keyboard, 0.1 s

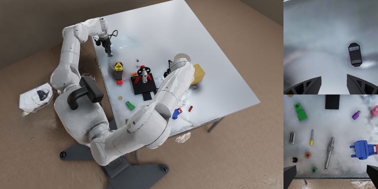R 127 865 498, -17 98 14, 95 12 30, 89. L -262 1134 1058, 12 99 -7, -11 8 99, 41. Camera 1199, 0 86 51, 100 0 0

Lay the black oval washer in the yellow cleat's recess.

L> a1 f1 w2 q1 j1 x1
